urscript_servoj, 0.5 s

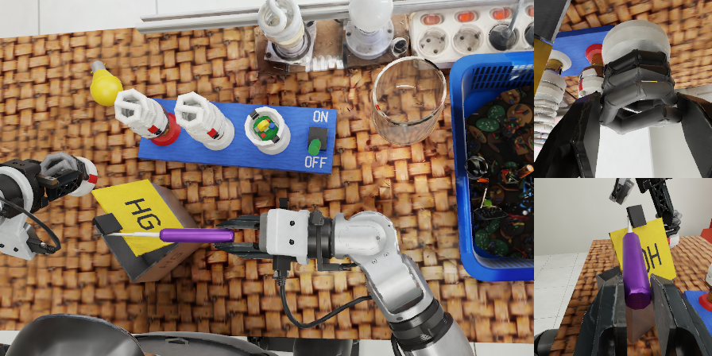R joints -8 -46 3 -36 51 20 58, 172 -26 197, -1 100 -3, 100 1 -2, 18. L joints -136 100 -108 -14 33 -71 -40, 253 209 184, 41 -9 -91, 22 98 0, 52. Camera 145 -202 853, 15 19 -97, 4 -98 -18
servoj([-0.1436, -0.8076, 0.0496, -0.6325, 0.8908, 0.3534, 1.0183]) # right
rq_move(199) # right
servoj([-2.3708, 1.7524, -1.8765, -0.2380, 0.5818, -1.2339, -0.6919]) # left
rq_move(88) # left

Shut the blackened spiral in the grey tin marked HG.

servoj([-0.0803, -0.7335, 0.0310, -0.5266, 0.8602, 0.2158, 1.1075]) # right
rq_move(244) # right
rq_move(127) # left
